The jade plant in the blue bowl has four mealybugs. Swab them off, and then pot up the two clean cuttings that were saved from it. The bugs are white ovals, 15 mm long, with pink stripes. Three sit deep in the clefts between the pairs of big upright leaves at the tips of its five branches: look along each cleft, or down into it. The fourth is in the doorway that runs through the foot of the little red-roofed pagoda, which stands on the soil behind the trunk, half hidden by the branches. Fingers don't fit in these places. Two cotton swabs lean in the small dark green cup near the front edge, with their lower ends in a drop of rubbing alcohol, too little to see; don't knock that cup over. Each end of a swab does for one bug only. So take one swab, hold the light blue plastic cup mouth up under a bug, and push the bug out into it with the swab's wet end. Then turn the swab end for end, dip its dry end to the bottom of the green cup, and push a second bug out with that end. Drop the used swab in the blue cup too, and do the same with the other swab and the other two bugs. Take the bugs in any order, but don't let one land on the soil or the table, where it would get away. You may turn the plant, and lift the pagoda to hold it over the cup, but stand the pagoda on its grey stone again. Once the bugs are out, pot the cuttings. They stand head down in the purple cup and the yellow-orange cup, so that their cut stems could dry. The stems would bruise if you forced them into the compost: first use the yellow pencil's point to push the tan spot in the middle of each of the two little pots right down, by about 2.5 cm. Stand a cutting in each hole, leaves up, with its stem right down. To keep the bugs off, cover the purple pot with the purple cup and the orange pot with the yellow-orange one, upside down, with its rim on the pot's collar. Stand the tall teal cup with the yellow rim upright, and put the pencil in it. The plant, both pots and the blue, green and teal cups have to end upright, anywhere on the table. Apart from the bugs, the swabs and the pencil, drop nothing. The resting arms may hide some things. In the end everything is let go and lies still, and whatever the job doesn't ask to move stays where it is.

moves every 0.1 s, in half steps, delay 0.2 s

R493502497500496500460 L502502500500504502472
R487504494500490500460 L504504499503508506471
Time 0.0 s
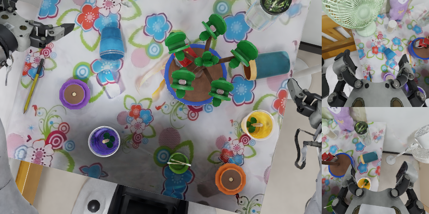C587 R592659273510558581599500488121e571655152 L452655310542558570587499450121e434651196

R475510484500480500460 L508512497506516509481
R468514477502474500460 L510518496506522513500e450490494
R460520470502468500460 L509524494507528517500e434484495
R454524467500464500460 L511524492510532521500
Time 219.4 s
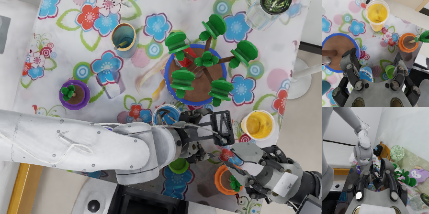C587 R535626235410484539543472586020e632599155 L540688243569571514519502402095e421622245

L560524504503488481500
L535516500500494490500
L529514503503494491500
L532512509504494489500
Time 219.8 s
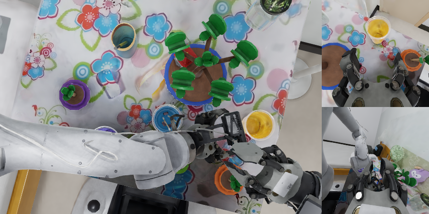C587 R535626235410484539543472586020e632599155 L553692244577560522527500404095e429631240

L531514501501494492500
L523512504501494494500
L521506505501496494500e513520480
L515506504501498494500e509516482
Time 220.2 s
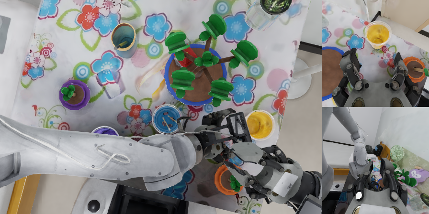C587 R535626235410484539543472586020e632599155 L559694245580555526531501405095e433634237

L514506502501496496500
L513508502501498496500
L514506500501498496500
L513508502499496496500
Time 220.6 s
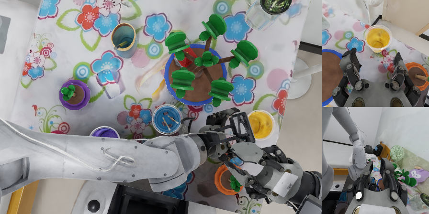C587 R535626235410484539543472586020e632599155 L561695245581551528532501405095e435637235

L510502500
L503502504
L501502504
hold
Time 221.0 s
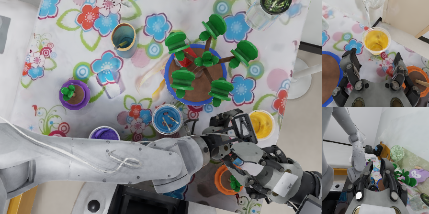C587 R535626235410484539543472586020e632599155 L563696245582549529534500406095e437638233

hold
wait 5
L504502501
L509506505
L517512507
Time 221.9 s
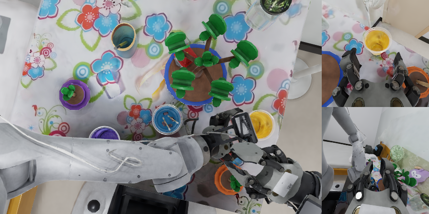C587 R535626235410484539543472586020e632599155 L564696246582550529534500406095e438638233

L524516510
L528518509
L526516510
L522514508
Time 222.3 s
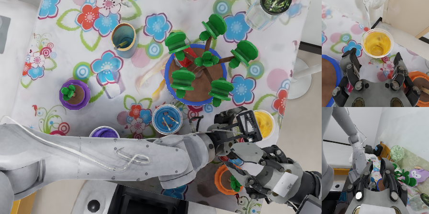C587 R535626235410484539543472586020e632599155 L568699247582549529534500406095e441639233

L513508506
L511506504
L511506504
L513508506
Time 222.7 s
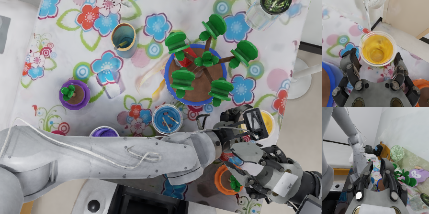C587 R535626235410484539543472586020e632599155 L571701248582550529534500406095e446640232

L511506506
L509506505
L509504505
L507504503502500500494
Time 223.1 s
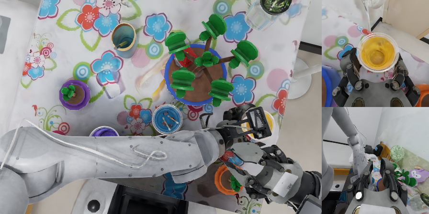C587 R535626235410484539543472586020e632599155 L574703249582550529534500406095e448640231

L502500502502500500494
L500500502500500502488
L498500500500500502488
L500498500500502500488
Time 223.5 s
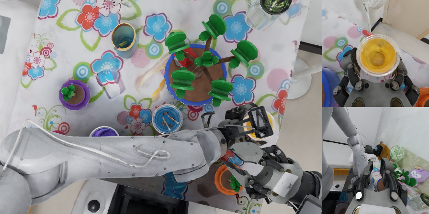C587 R535626235410484539543472586020e632599155 L574703249582550530534500406088e449640231

L500498500500502500488
L498500502500500500488
L498500502500500500488
L500500500500500500494
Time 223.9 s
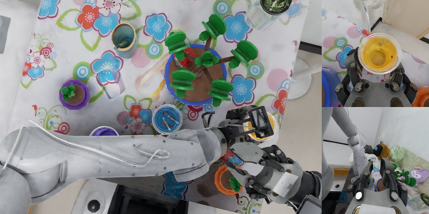C587 R535626235410484539543472586020e632599155 L575703249582550529533500406076e449640231

L498500500502500500494
L498500502502500500494
L498500502500500500504
L498502500
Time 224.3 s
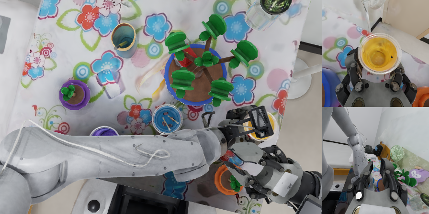C587 R535626235410484539543472586020e632599155 L575703249582549529533500406076e449640232

hold
L498492500
L498484500
L493464497500498500500
L486452492498498498500
L474446478488498492500
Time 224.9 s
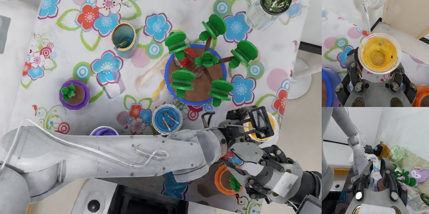C587 R535626235410484539543472586020e632599155 L574700249582550529534500406076e447639232

L460448470484494487500
L470472481488496492500
L474474476484496489500
L467462473475492482500
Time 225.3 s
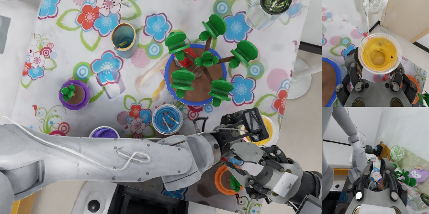C587 R535626235410484539543472586020e632599155 L568691244584547527536490407076e438639232

L462458468468490479500
L467458473468490479500
L470456477470490479500e450512454
L469456475470490479500e451510451
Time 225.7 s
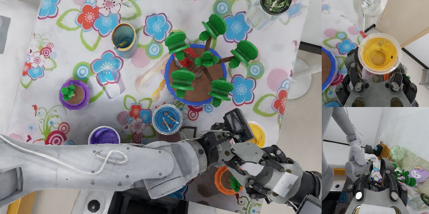C587 R535626235410484539543472586020e632599155 L562683240588540524538466414076e428641227

L468460477468488477500
L470462479468490477500
L473472486468490479500
L477476494468490479500
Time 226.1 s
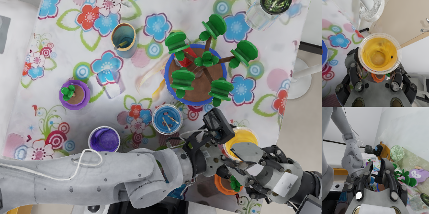C587 R535626235410484539543472586020e632599155 L556674235593531522537442427076e420642219

L480484501468490479500
L481490505468490479500
L481494507470488479500
L481496507470488481500
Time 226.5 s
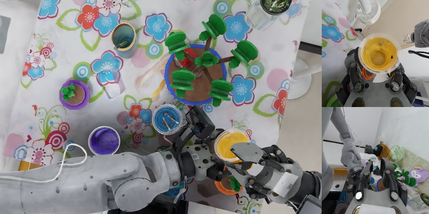C587 R535626235410484539543472586020e632599155 L553670235595520522529421446076e415642212

R500498500 L483496505468490481500
R500494500 L481494507468490479500e491506461
R506476497499500504540 L481496507468490479500e493506459
R511458496497500509540 L483498505468490481500
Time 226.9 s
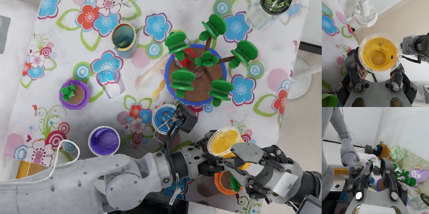C587 R535626235410483539543472586020e632598154 L549668237596510526519408467076e413643206

R521466490496500515540 L483494505468490481500
R526482487495500519533 L483492505468490479500
R527528489493502519522 L485494505472490480500
R525562492493504517509 L487498504475492484500
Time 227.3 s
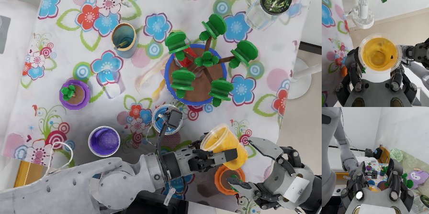C587 R538619234412475540545478587076e632597153 L545666238595502532506401490076e411643200

R515568493490504514500 L490498502480494487500
R511568494491504510500 L490496502482494489500
R509572494493504509500 L492494501482494487500
R511580494491504510500 L490494502481494485500
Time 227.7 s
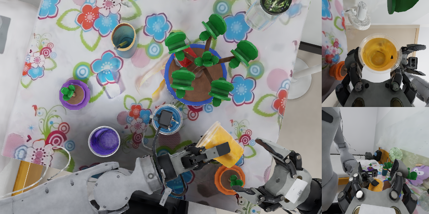C587 R542628232416468543549486586086e632601154 L543665239593498536496400505076e411644197

R505554495495502507500 L494498499488498492500
R504554497495502507500 L494500499486498492500
R506564497495502509500 L492494501484496489500e503502479
R505580495493504507500 L492494501482494489500
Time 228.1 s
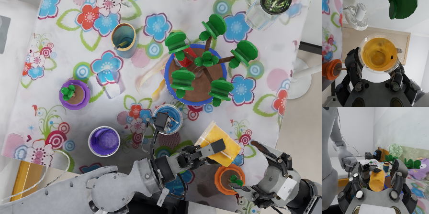C587 R545641232419464546552492585086e630609158 L541664240591495541487402517076e411644194

R503556495495502505500e482540503 L494496501486496492500
R501546496495502505500e484536499 L496494499493498493500
R504542499497502505500 L498494498495498493500
R502544498497502505500 L500496498493500495500
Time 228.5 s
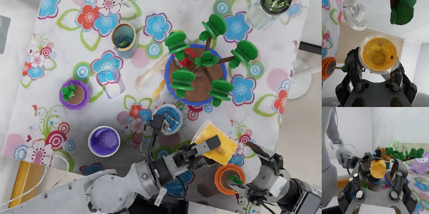C587 R546653231422462549554497584086e627617160 L539664240589493544480405526076e411644191

R502536498 L498498498493500497500
R500530498496500503500 L498498500495500497500
R500522500 L500496498
R500518498
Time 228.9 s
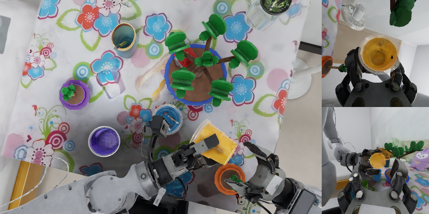C587 R547660230423461551555500583086e624621161 L539664240589492545477407530076e411644190

R502518498498502502500e488516492
R500518498e488518492 L500498498500500498500
R500518498
R500516498498500502500
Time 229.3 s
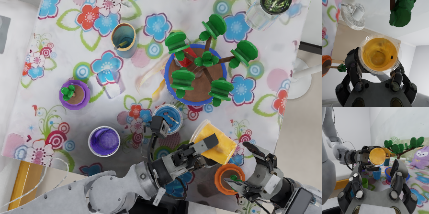C587 R547663230424460552556501583086e623624161 L539663240589492546476408530076e411644190

R500510500
R498504500
hold
hold
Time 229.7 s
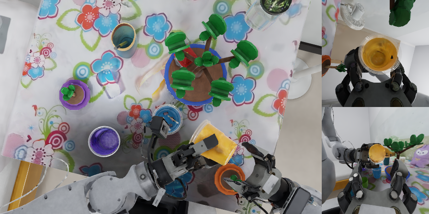C587 R548665230424460552556502583086e621625161 L539663240589492545476408530076e411644190

R494498503
R489496508
R480488516
R475482520
R473480521
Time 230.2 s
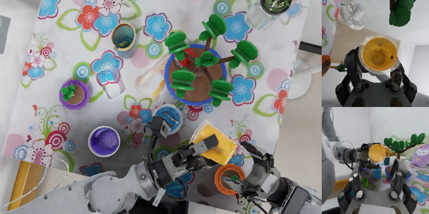C587 R546664231424461552556502583086e621626161 L539663240589492545476408530076e411644190

R477484518
R480486514
R487490508e493510495
R489492508e493510493
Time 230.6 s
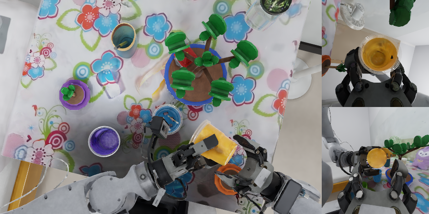C587 R541662235424461552556502583086e621626162 L539663240589492545476408530076e411644190

R489494508
R485494507
R487492506
R489492508
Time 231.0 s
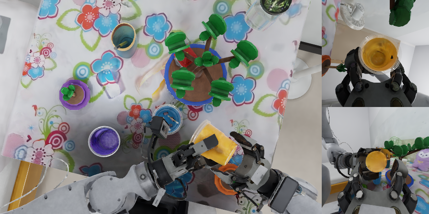C587 R539660236424461552556502583086e620627161 L539663240589492545476408530076e411644190

R489492508
R493494505502500502494
R496496503502500502494
R500500502502502500488
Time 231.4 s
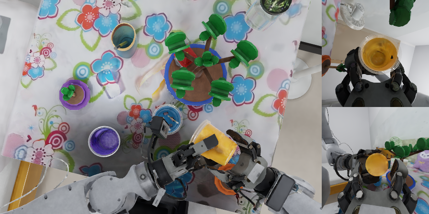C587 R537659237424460552556502583084e620628162 L539663240589492545476408530076e411644190

R500500502500502500488
R500500500500500500488
R500500500500500500488
R500500500500500500488
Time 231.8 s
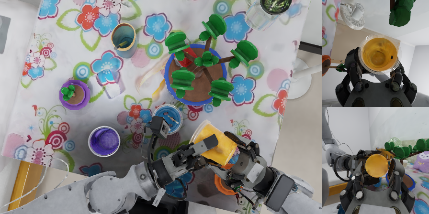C587 R538659237425459552556502583068e620628162 L539663240589492545476408530076e411644190

R500500500500500500488
R498500500500500500488
R498500500500500500488
R498500500500500500494
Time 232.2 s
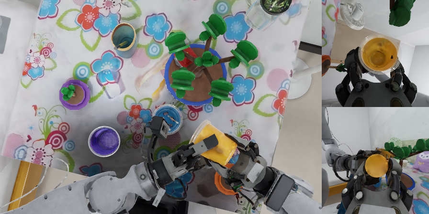C587 R538659237425459552556502583059e620628162 L539663240589491545476408530076e411644190

R498500500500500500494
R498500500500500500494
R500500500500500500504
hold
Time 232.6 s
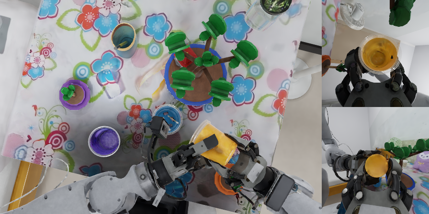C587 R538659238425459552556502583059e620628162 L539663240589491545476408530076e411644190

hold
L500500500498500500514
L500500500498500500514
L500498500500500500510
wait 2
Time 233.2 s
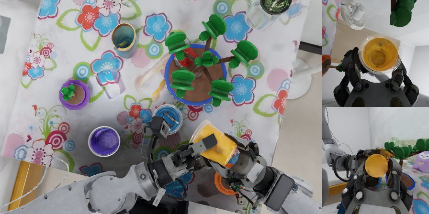C587 R538659238425460552556502583059e620628162 L539664240589492545476408531088e411644190

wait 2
L491500497
L483502493
L465504484
L453506475
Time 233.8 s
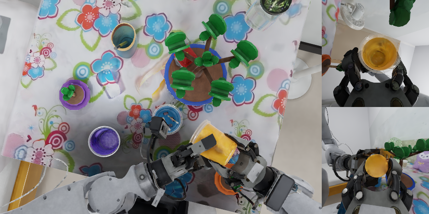C587 R538659237425460552556502583059e620628162 L537664240589492546476408531088e409643190

L445512473505504505500
L441514476510508510500
L443514487515510518508
R500500498500498498500 L450514494518508523508
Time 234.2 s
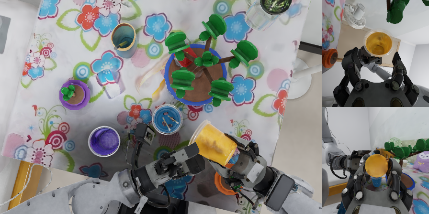C587 R538659237425459552556502583059e620628162 L527665235590493543480406528088e402637189

R503502493496498490500 L458512503521504529505e460464503
R507502491493498485500 L461512509523502531500
R513504484488496478500 L461510511523500531500
R516504477485494470500 L463510510523500531500
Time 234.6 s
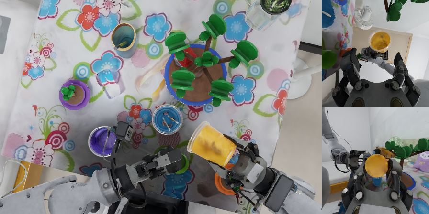C587 R537659237423463552555501583059e621626161 L519668235592504539497401516095e394631191

R522502474484494466500 L465508508523500529500
R522500474484494466500 L465510510523500531500
R522502472484494464500 L465510508521500531500
R522500472484494464500 L465508508521500531500
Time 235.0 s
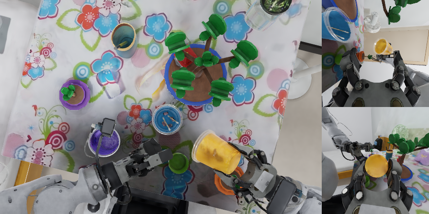C587 R540661232415489551551498586059e628612155 L511671237589519542522403497095e387623193

R522498474484494466500 L465510508523500531500
R522500474484494466500 L465508508523502531500
R522500474484494464500 L465510508521500531500
R522500474484494464500 L465508510523500529500e486476498
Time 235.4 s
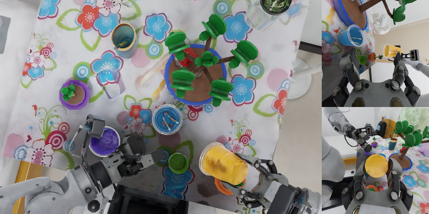C587 R543662226413517546546497588059e632598149 L504673239583532546544412481095e383617194

R520498476484494466500 L465508508523500529500
R520498476484494466500 L463510508521500531500
R520498474486494464500 L465508508521500531500
R520498474486494464500 L467508508523500531500
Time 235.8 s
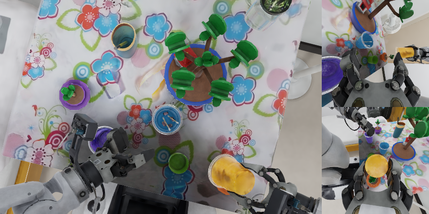C587 R546663221419544538542498591059e632587144 L496675241575541552562428468095e380612195

R516502477486494468500 L466510506521502529500
R515506479487494472500 L466512506521502529500
R510510486490496479500 L465512508521500531500
R507512491496498487500 L466510504521500531500
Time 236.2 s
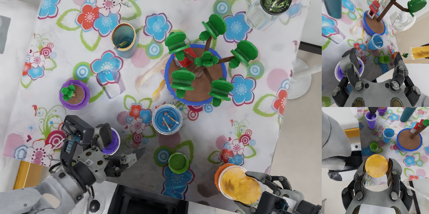C587 R549664216429563530538498593059e631582142 L490677243566547559574447458095e379609196

R503512495497498494500 L468510503521502531500
R500510498 L468512503521502529500
R500508502 L468516503521500529500
R502504502 L466524502519500529500
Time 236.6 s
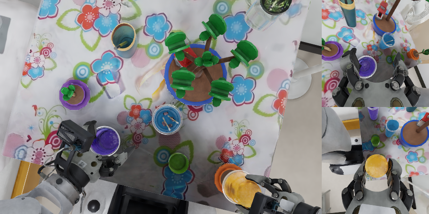C587 R550666214434570526536499593059e631582142 L482679245554550568584476451095e379608196

R504502499 L476528492514500520500
R504502499 L484528489508500513500e506516473
L490524488504500510500e505514469
R504502499 L488522492503498508500
